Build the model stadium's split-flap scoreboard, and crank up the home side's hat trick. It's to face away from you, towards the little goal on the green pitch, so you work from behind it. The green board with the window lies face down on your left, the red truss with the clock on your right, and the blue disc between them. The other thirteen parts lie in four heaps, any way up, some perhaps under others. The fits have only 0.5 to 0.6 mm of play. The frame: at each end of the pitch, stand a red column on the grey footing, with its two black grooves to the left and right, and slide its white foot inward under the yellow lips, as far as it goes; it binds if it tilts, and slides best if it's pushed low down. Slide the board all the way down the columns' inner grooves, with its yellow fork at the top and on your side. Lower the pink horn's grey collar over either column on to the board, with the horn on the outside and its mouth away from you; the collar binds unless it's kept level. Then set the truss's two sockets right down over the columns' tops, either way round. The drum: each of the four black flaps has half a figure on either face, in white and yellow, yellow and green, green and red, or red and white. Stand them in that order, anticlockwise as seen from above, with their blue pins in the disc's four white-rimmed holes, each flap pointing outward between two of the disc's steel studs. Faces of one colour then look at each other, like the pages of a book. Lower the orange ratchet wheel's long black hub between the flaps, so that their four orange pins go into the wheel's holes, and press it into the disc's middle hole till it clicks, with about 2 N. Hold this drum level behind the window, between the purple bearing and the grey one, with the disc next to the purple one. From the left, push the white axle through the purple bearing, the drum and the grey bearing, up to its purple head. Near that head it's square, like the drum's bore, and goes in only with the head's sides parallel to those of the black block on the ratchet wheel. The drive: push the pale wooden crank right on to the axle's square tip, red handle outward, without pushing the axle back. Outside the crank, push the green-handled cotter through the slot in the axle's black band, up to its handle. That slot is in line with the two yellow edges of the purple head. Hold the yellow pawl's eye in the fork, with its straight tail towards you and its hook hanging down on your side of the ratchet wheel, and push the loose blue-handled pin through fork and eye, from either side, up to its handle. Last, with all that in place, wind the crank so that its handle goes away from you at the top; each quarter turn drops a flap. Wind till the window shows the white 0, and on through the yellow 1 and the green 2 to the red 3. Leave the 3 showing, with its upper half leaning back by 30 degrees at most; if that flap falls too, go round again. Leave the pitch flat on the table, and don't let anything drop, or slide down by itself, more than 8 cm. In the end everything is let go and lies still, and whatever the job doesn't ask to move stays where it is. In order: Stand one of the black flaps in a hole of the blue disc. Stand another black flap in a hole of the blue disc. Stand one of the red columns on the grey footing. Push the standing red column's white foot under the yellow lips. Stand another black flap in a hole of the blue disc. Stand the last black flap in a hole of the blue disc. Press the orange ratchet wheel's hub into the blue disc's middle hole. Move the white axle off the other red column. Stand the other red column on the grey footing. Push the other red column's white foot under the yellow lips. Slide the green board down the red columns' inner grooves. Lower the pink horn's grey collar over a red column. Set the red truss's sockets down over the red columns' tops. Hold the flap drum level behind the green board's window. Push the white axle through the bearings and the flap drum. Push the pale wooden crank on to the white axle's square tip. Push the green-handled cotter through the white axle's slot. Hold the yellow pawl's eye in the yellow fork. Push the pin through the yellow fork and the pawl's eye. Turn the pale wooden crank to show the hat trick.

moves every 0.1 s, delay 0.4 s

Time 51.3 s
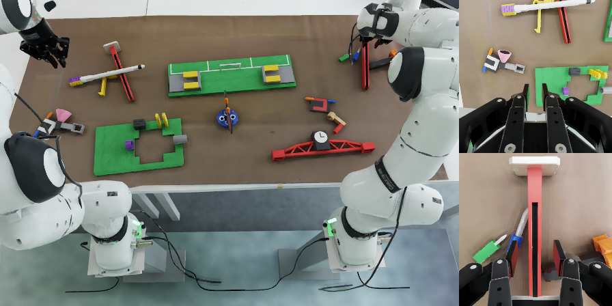C566 R636759485502597523599501487045e614650363 L368697409501600501600499510021e398631292

R502516511
R502516512
R502516512
R502514512
R502512512
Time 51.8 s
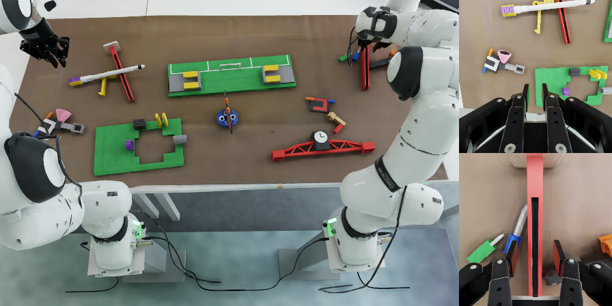C566 R636763484501598521599501487045e615651365 L368697409501600501600499510021e398631292

R502510512
R502508512
R502507512
R502506511
R502506511
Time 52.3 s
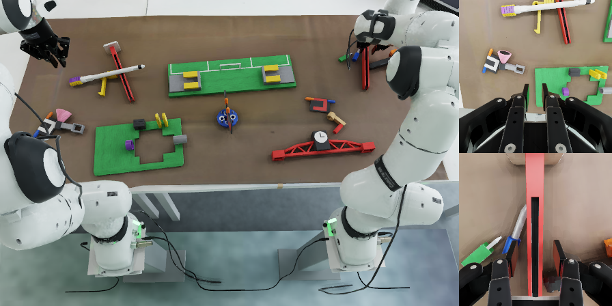C566 R636766485501598521599502487045e615653366 L368697409501600501600499510021e398631292

R502506509
R501505507
R500503504
hold
hold
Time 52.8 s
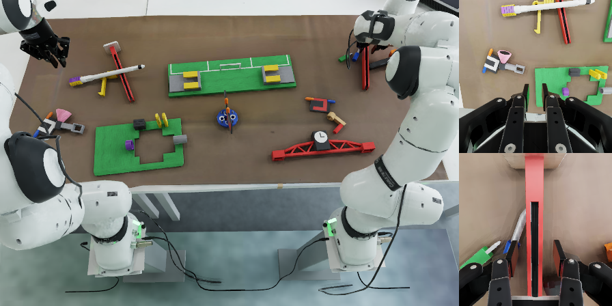C566 R636767486502597522599502487045e615653367 L368697409501600501600499510021e398631292

R500497499
R500498498
R500498498
R500499497
R500499497
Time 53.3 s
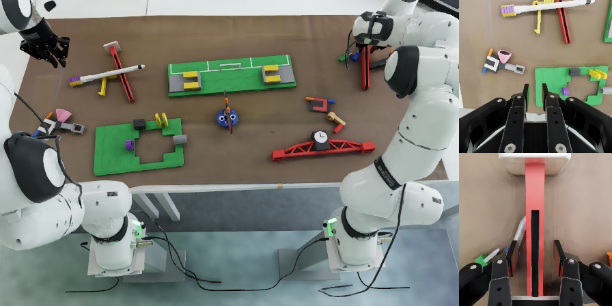C566 R636769488502597523599501487045e616655368 L368697409501600501600499510021e398631292

R500499497
R500499497
R500499497
R500499497
R500499497
R500499497
R500499497
R500499497
R500500497
R500500497
R500500498
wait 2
R500500500499500500460
R500500500499500500460
R500500500499500500460
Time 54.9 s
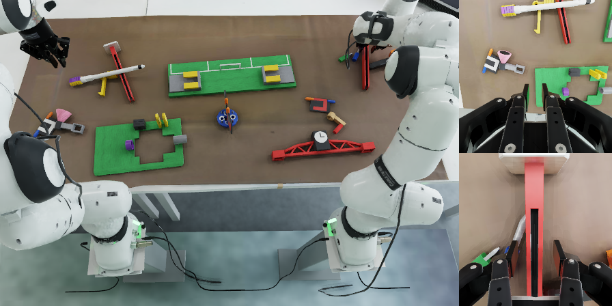C566 R637768488502597523599501487045e616654368 L368697409501600501600499510021e398631292

R500500501500500500471
R500500502500500500481
R500500502500500500481
R500500502500500500481
hold
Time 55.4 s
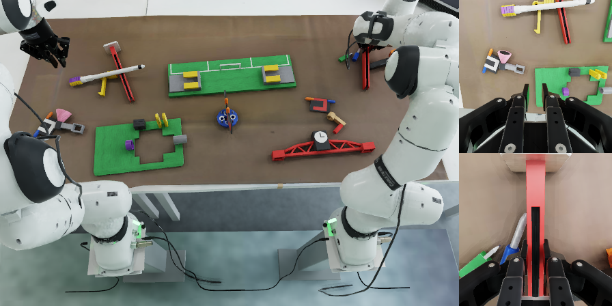C566 R636768487502597523599501487019e615654368 L368697409501600501600499510021e398631292

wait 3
R500497502
R500495502
R499486502
R498477501500501501490
R489467498500505506490
R481459494499508511490
R465458489498514520490
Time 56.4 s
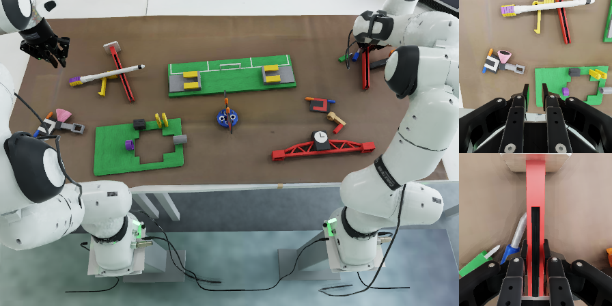C566 R636768487502598522599501487019e615654368 L368697409501600501600499510021e398631292

R451460486497518528490
R443465484495521533490
R440469483493522535490
R440473483491523535490
R439475484489523535490
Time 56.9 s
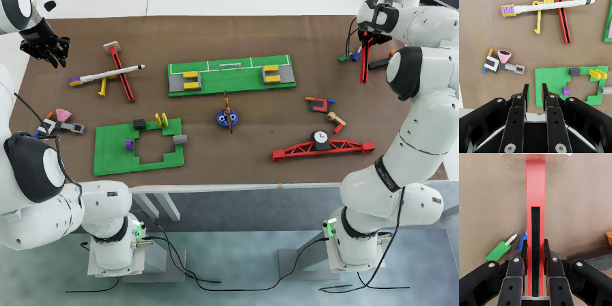C566 R631757485494598519597510477019e614651364 L368697409501600501600499510021e398631292

R439477484486523535490
R439478484485522535490
R439480484483521535490
R440481485481520534490
R440485484479519533490
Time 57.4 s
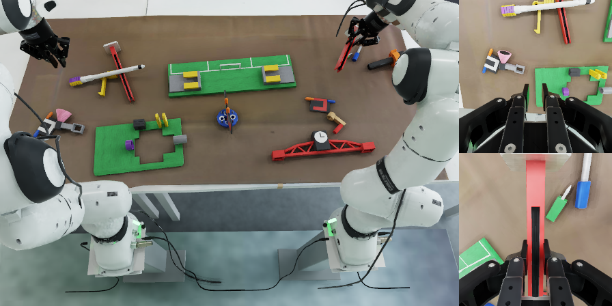C566 R609747477460591511576540448019e615647359 L368697409501600501600499510021e398631292

R440488485477518533490
R440492486475516533490
R441494488474515533490
R442496489472513532490
R442497490471512532490
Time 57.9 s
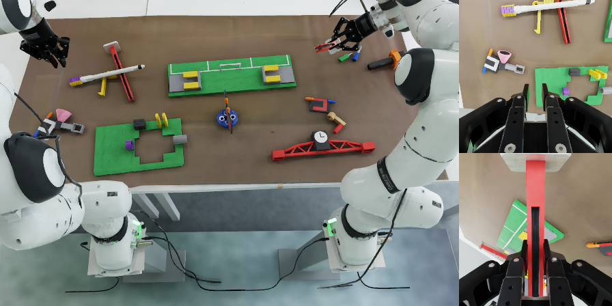C566 R587741469430571501543544421019e616647359 L368697409501600501600499510021e398631292

R447498491473510529490
R453498493475509527490
R465497497481507521490
R475496501486507517490
R487494506492506512490
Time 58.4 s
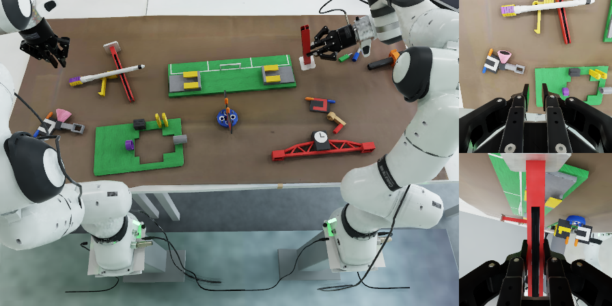C566 R565740460409541490519519404019e617651364 L368697409501600501600499510021e398631292

R494492508496506509490
R499491509499506507490
R500490510500506506490
R500491510501505505490
R500491509501505505490
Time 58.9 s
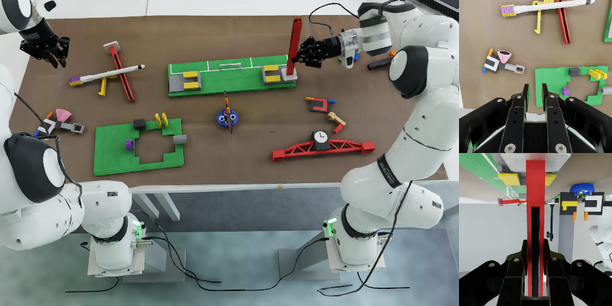C566 R553742456404522486515499401019e618656369 L368697409501600501600499510021e398631292

R500494507501504504490
R500497505501503503490
R499501502
R499503501
R499503500
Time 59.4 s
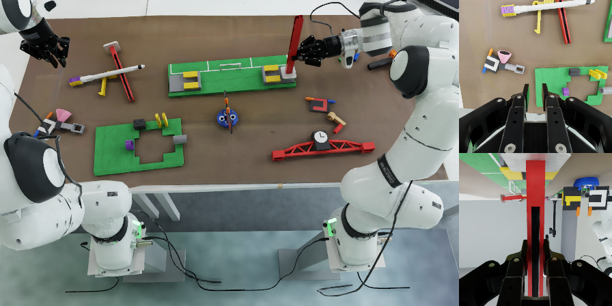C566 R553740457403519488512499401019e619656369 L368697409501600501600499510021e398631292

R499503500
R499502501
hold
hold
hold
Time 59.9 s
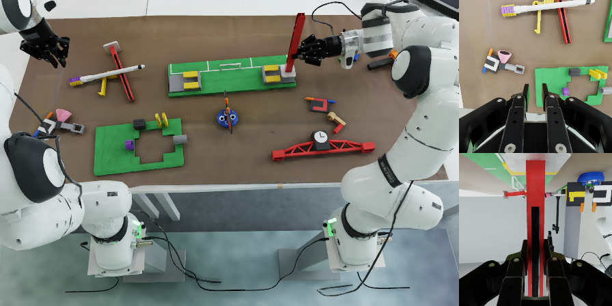C566 R553740458402517490510498401019e620657369 L368697409501600501600499510021e398631292

hold
hold
hold
R500502500
R499503500
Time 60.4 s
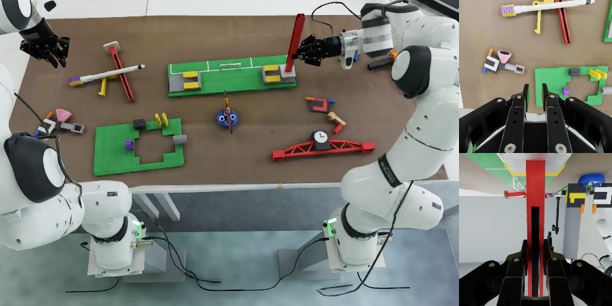C566 R553740458402517490510500400019e620657369 L368697409501600501600499510021e398631292

R499506500
R498509500499499500490
R498508500
R498508500
R498508501
R499506501
R499504502
R500503502
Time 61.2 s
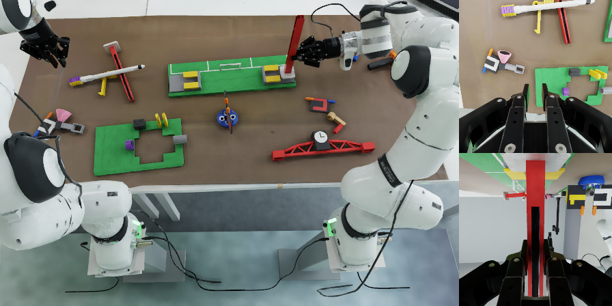C566 R553742458402517490510499400019e620657370 L368697409501600501600499510021e398631292

R500502502
R500501502
R500501502
R500501502
R500501502
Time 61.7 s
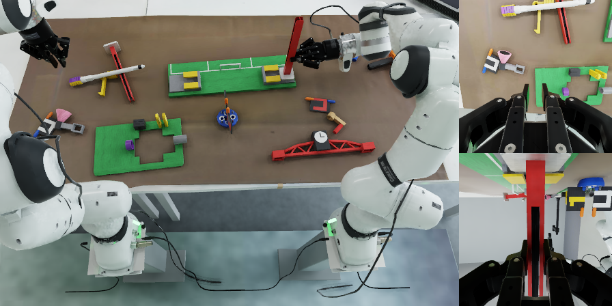C566 R552743457402517490510499400019e620658370 L368697409501600501600499510021e398631292

R501501502
R501501501
R502502500
R501501499
R501501498
R501500498
R500500498
R500500498
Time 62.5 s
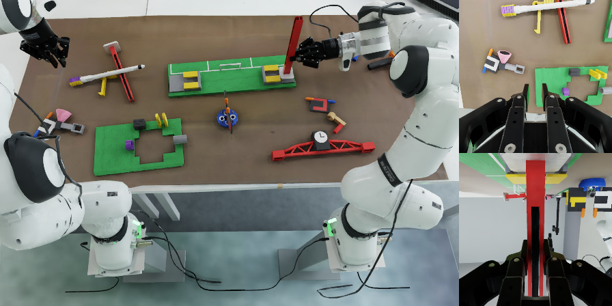C566 R552744458402517490510499400019e620659371 L368697409501600501600499509021e398631292

R500500498500499500516
R501500498500499500516
R501500498500499500516
R501500498500499500509
R501500497
R501501497
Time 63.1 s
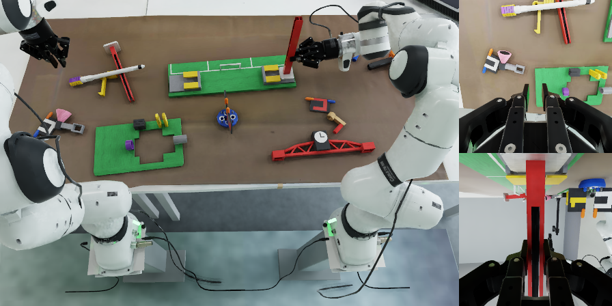C566 R552744458402517490510499401022e620659371 L368697409501600501600499509021e398631292

R501501498
hold
hold
hold
hold
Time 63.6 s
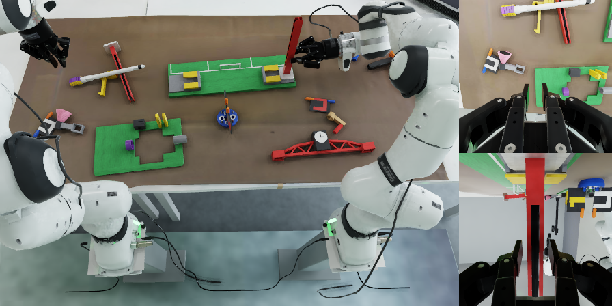C566 R552744458402517489511499401035e620659371 L368697409501600501600499509021e398631292

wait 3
R501500500
R506498500
R510496501
R520494502500500499500
R527491503500500498500
R529499504501498492500
R528507504502497487500
R517523503503494478500
R506536503504493471500
R496544504505493467490
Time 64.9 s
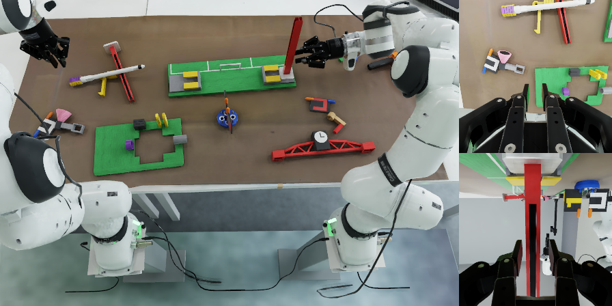C566 R558743458402518489512500401035e621659371 L368697409501600501600499509021e398631292

R490545504505493467490
R491534504505495473466
R495524504504496479475
R501511503503499487476
R504503503502501492491
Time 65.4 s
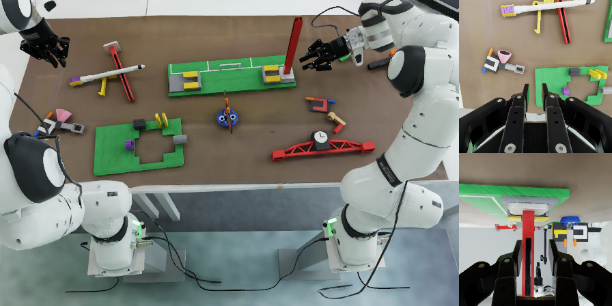C566 R564756458413545481521500402030e618659371 L368697409501600501600499509021e398631292

R505499503501503495500
R504497503501503496500
R502497503501503497500
R501496502501502497500
R500497501501502497500
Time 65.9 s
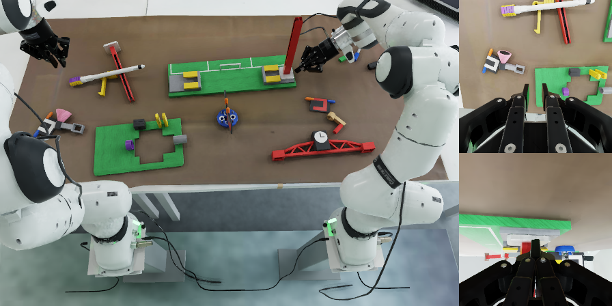C566 R561764458425562478528500404000e612658372 L368697409501600501600499509021e398631292

R499498499
R499499497
R500501496
R501501497
hold
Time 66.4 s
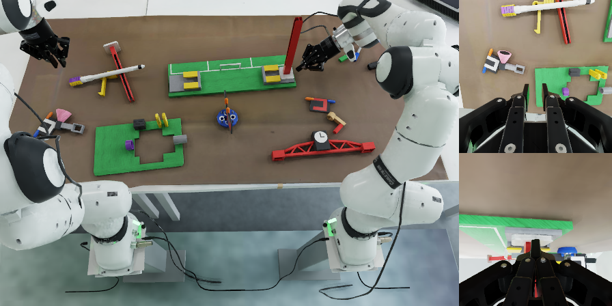C566 R562763459426564480526500404000e612657371 L368697409501600501600499509021e398631292

hold
hold
hold
hold
hold
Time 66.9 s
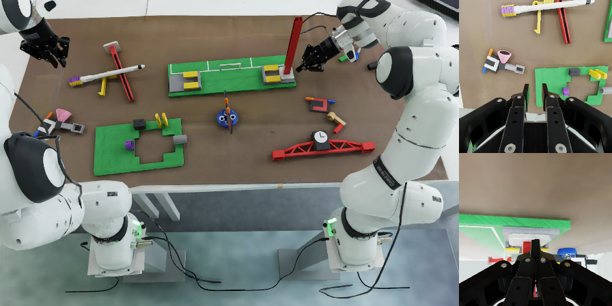C566 R562763458427565480526499403000e611656370 L368697409501600501600499509021e398631292

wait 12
R497500501
R496500501
R492501501
R490501501
R488501501
R486502501
R485502501
R485502500
R485502500
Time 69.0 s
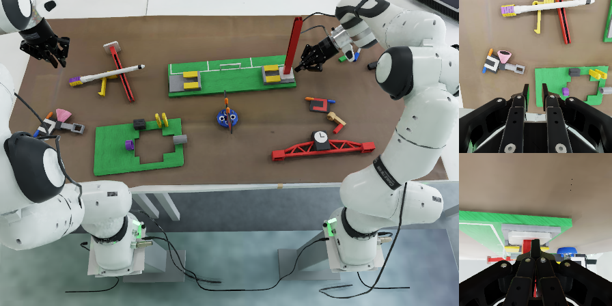C566 R561763458426565480527500404000e611656370 L368697409501600501600499509021e398631292

R485502500
R485502499498503501500
R484502499498503501500
R483502499498503501500
R482503499498504501500
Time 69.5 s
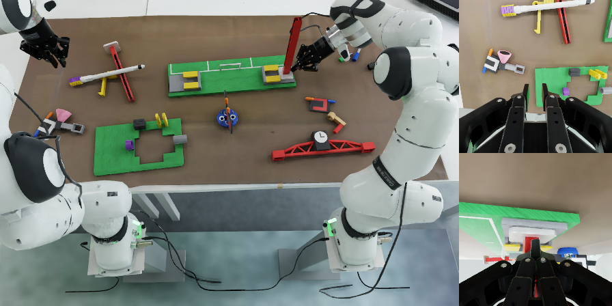C566 R556763458427565479528501404000e609656370 L368697409501600501600499509021e398631292

R482503499497504501500
R482503498497504501500
R482502498497504501500
R482503499498504501500
R482503499498504501500
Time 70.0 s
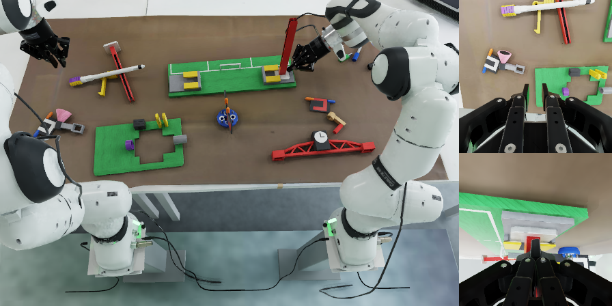C566 R552763458427565479529502404000e608656370 L368697409501600501600499509021e398631292

R482503498498504500500
R482502498497504501500
R483502498497504501500
R487502498497504501500
R488502498497504501500
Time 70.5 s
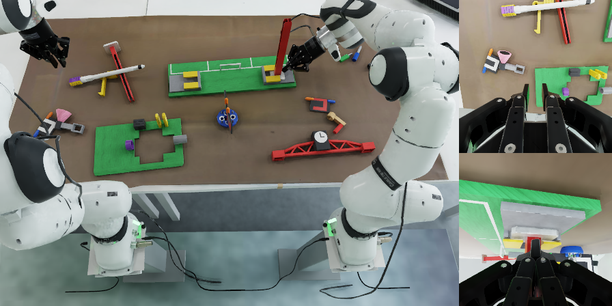C566 R548763457427565479529502404000e606656370 L368697409501600501600499509021e398631292

R487501498497504501500
R487501498497504501500
R487501498497503501500
R488501498497503501500
R489501498498503502500
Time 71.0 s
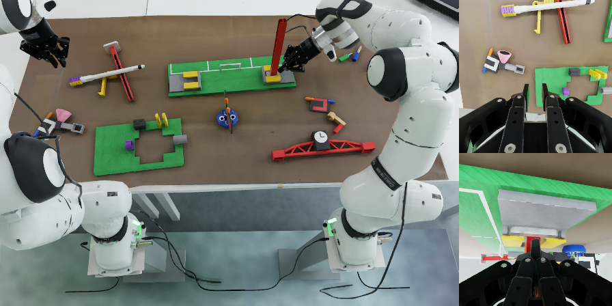C566 R544763457427565479529502404000e605656370 L368697409501600501600499509021e398631292

R489501498498503501500
R489501498498503502500
R489501498498503501500
R489501498498503501500
R489501498498503501500
R489501498498503501500
R489501498498503501500
R493501498498502501500 L506501499500502499500
R497500499 L512502497500503498500
R507501500499501501500 L530505493500508496500
R516501501 L546508489500512495500
R528501502 L566512483500517493505
R538501502499501500500 L579514477500521491505
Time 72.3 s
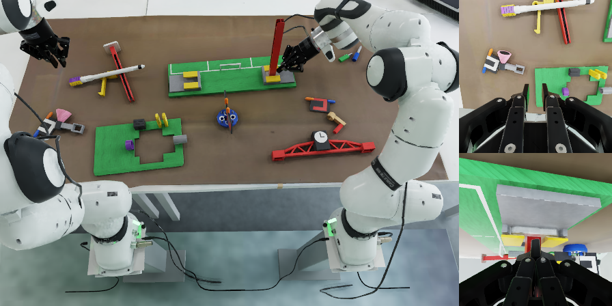C566 R543763457427564479529501404000e605656370 L369697409501600501600498509021e398631292

R544499501499501500514 L586516473501523490506
R546498499 L588517472502524490500
R548489494499500497511 L587518474503524490500
R550482488499500493500 L586520478505523490500
R554467479500500487507 L585522481506523489500
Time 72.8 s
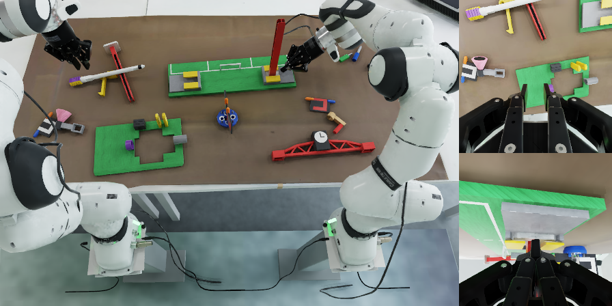C566 R549763458426565480527501404000e606656370 L388701409511599500599489493026e398631290

R556454469500500483509 L585523484506523489500
R559442459500502479518 L584525486506523489505
R560436452500503477510 L584525489507523489505
R561434448500504475518 L584528493507522489506
R561435446500505475509 L584530497507522489500
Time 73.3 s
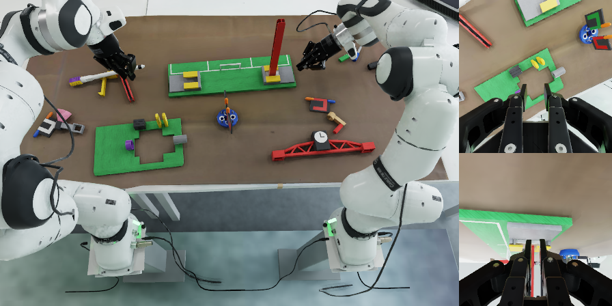C566 R565760459429569483524501403016e610653366 L422707404525597497590476465028e396632287

R560438447501505475509 L584533502507522489500
R560440448501506476500 L584534505507522489500
R560442449501506476500 L583536508507522489500
R561443450501506476500 L584536510508522489500
R561442451502507476500 L585535514509521489500
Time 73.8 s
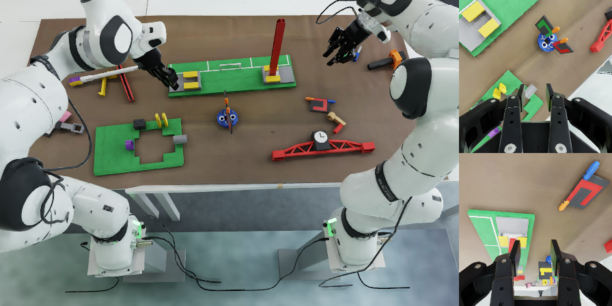C566 R586737449450586488521499402039e608638345 L455715402539592496573467440034e395631291

R562442452502507476500 L586534516509521489500
R557447455502507478500 L586535519510520489500
R553452457502507480500 L586536521510520488500
R542465465501506484500 L586537524511519488500
R533475471500505488500 L586538525511519488500
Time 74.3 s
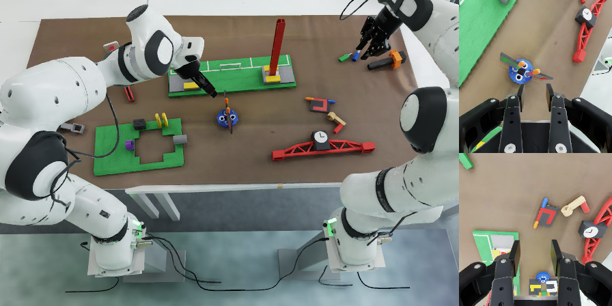C566 R607714436477597496516500401040e605631322 L486727404551586494549465420034e401630308

R522488478499504492500 L586538527512518488500
R516496483498504495500 L587538529512517488500
R512501486498503496500 L587539531513517487500
R511502487497503496500 L587539533513516487500
R511501488498503496500 L586540535514515487500
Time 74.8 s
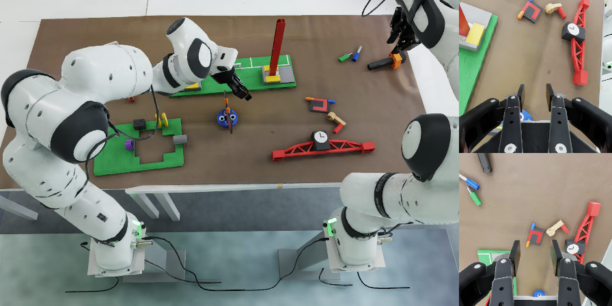C566 R622697427496600502512503401040e602630308 L515739411561579491523471407034e416635328

R511500488498503497500 L586540537514515486500
R508499489498503498500 L579537535513513487500
R505499491 L573533534512511487500
R503499494 L558525529510508490500
R501499498 L546517524508506492500
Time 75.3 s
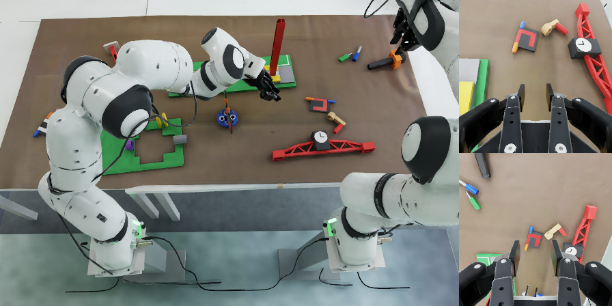C566 R624697426498600502511502401040e602631307 L544753420569571488500484401034e432650348

L530507517506504494500
L519500511504502496500
L513497506503502497500
L513497505503502497500
L513497505503502497500
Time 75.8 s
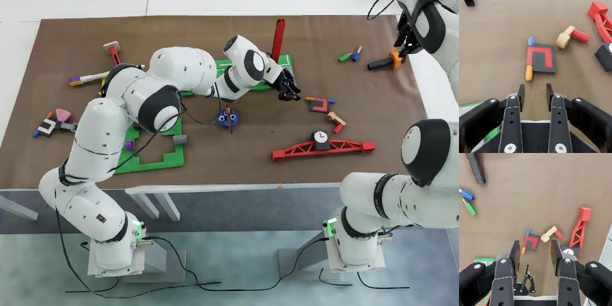C566 R625697423500600500509500400040e601631306 L564765429575565487487496401034e442669361

L513497505503502497500
L512497505503502497500
L513497505503502497500
L513497505503502497500
L513497505503502497500
L512497505503502497500
L515498505503502497500
L517500504503502497500
L521504503503502497500
L526507503503502497500
L526508502503502497500
L529510501503503497500
L531512499502503497500
L532514498502503497500
L532515496501504498500
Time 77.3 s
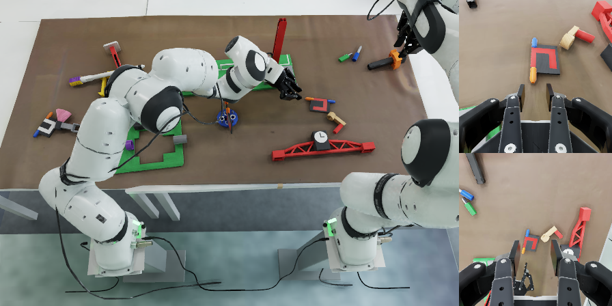C566 R625697423500600500509500400040e601631306 L565766431576564488487497401034e443671361

L500500500500500500500
L500500500
L499500499
L498499498
L497499498
